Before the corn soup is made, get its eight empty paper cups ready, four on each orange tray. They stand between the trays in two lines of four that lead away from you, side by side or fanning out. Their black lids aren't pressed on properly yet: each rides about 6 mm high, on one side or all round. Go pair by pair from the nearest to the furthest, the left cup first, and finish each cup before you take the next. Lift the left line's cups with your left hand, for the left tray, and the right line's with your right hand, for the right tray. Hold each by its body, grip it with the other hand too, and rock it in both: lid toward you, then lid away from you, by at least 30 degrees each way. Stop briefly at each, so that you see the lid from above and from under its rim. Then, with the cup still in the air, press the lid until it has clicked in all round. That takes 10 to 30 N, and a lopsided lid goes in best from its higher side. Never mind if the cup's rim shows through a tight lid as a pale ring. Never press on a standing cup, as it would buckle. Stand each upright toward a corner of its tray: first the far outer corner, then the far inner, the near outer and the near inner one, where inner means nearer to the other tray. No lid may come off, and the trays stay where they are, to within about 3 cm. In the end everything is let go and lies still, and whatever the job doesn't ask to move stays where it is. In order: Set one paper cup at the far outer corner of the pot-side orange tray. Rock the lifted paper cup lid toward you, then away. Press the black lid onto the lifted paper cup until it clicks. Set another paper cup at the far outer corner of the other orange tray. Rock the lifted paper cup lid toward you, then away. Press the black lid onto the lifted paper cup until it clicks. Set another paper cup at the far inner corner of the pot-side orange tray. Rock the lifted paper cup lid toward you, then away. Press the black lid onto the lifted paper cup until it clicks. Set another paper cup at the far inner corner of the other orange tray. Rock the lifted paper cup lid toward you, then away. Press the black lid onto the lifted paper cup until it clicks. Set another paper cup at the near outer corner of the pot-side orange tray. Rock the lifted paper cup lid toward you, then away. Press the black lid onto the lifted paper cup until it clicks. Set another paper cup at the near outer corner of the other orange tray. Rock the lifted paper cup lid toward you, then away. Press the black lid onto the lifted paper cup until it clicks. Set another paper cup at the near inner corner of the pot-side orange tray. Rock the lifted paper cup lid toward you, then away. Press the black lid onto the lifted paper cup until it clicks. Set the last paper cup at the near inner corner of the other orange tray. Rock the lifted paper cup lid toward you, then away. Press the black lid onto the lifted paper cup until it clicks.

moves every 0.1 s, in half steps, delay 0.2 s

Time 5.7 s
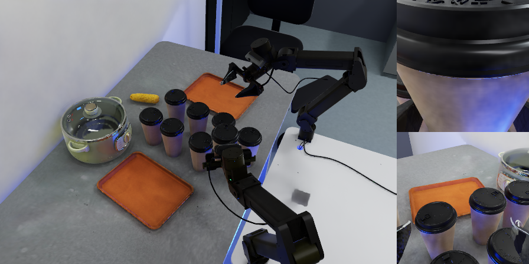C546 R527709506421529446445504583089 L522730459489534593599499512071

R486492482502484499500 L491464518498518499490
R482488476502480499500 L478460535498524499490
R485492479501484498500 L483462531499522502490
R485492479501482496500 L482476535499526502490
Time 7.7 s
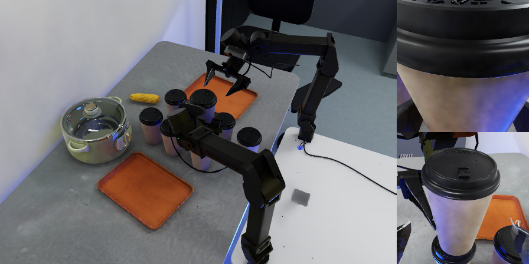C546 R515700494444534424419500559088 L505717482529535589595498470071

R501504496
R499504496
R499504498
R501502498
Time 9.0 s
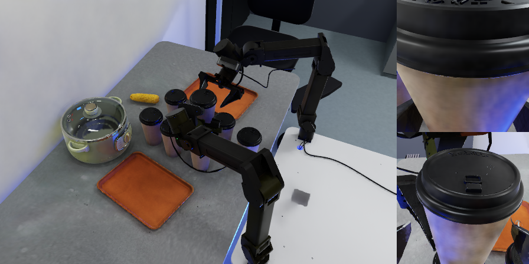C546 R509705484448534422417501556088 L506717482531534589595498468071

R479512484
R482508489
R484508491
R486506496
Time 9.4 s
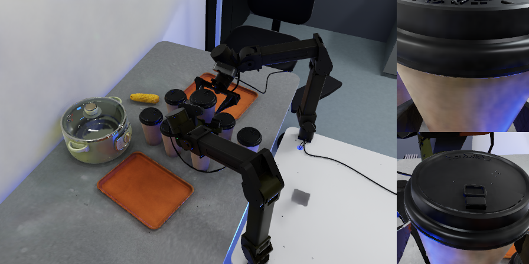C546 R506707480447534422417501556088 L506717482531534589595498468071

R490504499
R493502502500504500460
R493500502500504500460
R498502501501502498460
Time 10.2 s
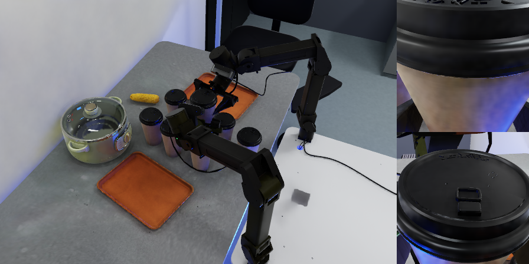C546 R504707479447534423418501557079 L506717481531534589595497467071

R502502499517500529490 L493498504516500531490
R502498499521500539490 L490494506520498541490
R504498499521500543490 L490492506523498546490
R504500499523500544490 L490492506523498546490
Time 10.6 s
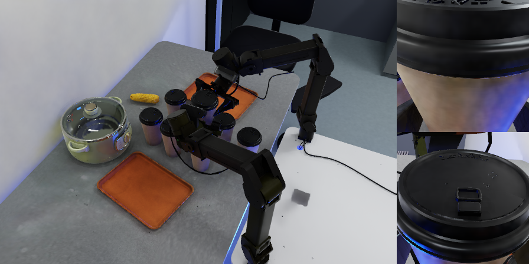C546 R505708478442532425419488557079 L505717482528532590594510467071

R502500499523500544490 L488492505523498546490
R502498499523500544490 L490490506523500544490
R502500501519500536490 L490490506519500538490
R502498501516500531490 L493490504516498531490
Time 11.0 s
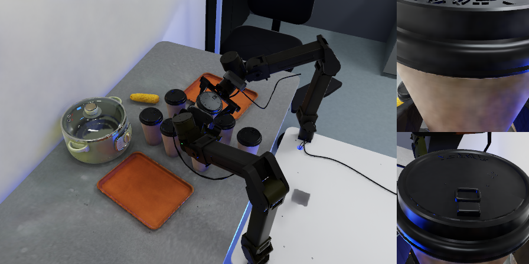C546 R506709478435526429425460554079 L504717482520526594588538471071

R502498499509500519490 L498492501511498520490
R502500501506500508490 L498494501506500510490
R500498500 L498496501
L500496500
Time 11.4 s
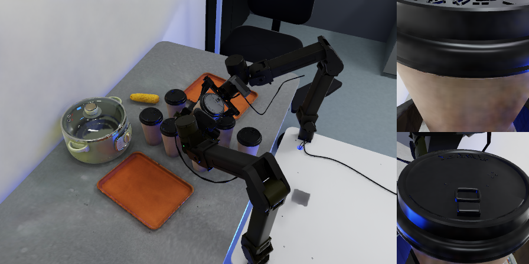C546 R506709478431521430433445550079 L503716483516522596580554474071

hold
hold
R499500502493500488490 L502500499495500488490
R498500501488500476490 L504502499488500476490
R498500501481500464490 L507504498481500464490
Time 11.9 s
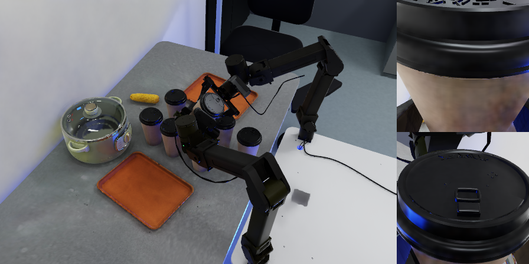C546 R506708478431521431433445550079 L503716483516521596580554474071

R498504501477500456490 L509508496478500459490
R498506501475500454490 L510510494477498456490
R498506501475500454490 L510508494477498454490
R497504503477502454490 L510506494477498454490
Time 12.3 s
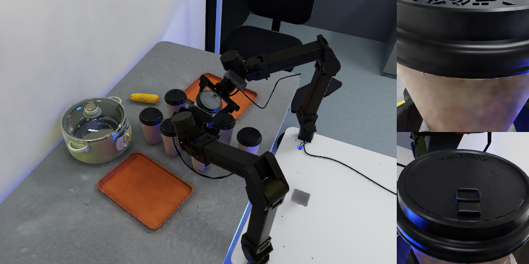C546 R505707478437528428423467555079 L503716482522528593590531470071

R497504503477502454490 L509504496477500454490
R497504503477502454490 L509504496477500456490
R497506503475500454490 L510504494477498456490
R498506501475500454490 L510504494477498456490
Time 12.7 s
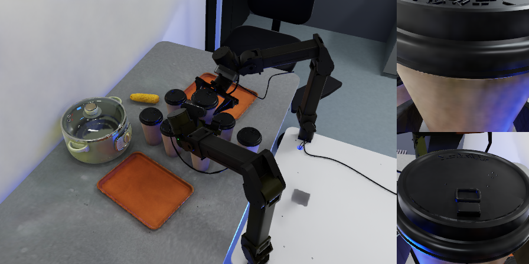C546 R504707479445534424418496557079 L505716482530534589594503467071

R498506501477500454490 L510504494477498454490
R498506501477502454490 L510502494477500454490
R498506501477502454490 L507500496477498456490
R498506501477500454490 L509498496477498456490
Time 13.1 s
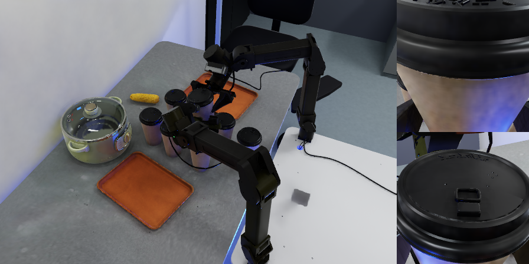C546 R503707479454536419421525556079 L507716481539536585591474469071

R498506501477500454490 L507498496479498457490
R498508501481502462490 L505500495481498464490
R500506500486502469490 L505500497485500471490
R500504500491500481490 L502500499490500485490
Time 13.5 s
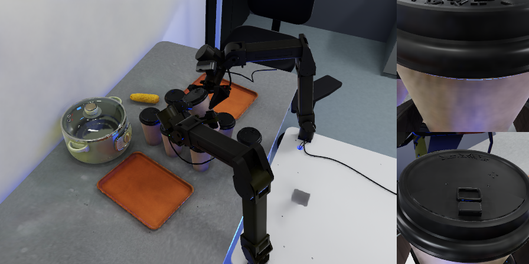C546 R502707480462536415429548552079 L508716480547536581583451474071

R500504500494500490490 L502502501494498492490
R500504500
R500504500
R500504500
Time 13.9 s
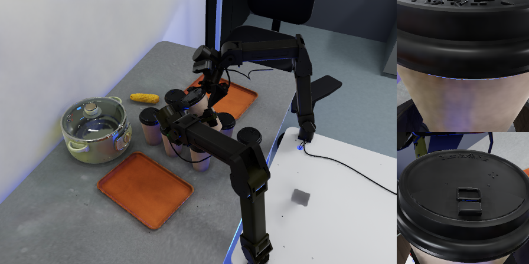C546 R502708480465536413434557549079 L508716480551535579578442476071

hold
hold
hold
hold
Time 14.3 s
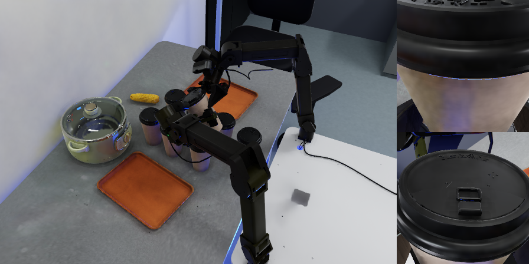C546 R502708480466535413435558549079 L509716480551535579577441476071

R500500500507500512490 L496502501506500514490
R502500499514500525490 L493502502514500526490
R502498499521502537490 L491502504519500538490
R502496499524502542490 L490500506521500543490
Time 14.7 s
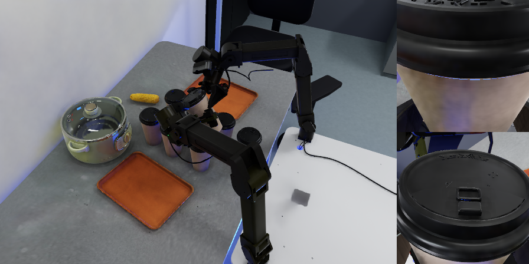C546 R502708480464535414431553550079 L508716480548536580580446476071

R502496499523502544490 L490500506523500546490
R501498498523500544490 L488500507523500546490
R500498500523502544490 L486498506523500546490
R500498500523502544490 L486498506523500546490
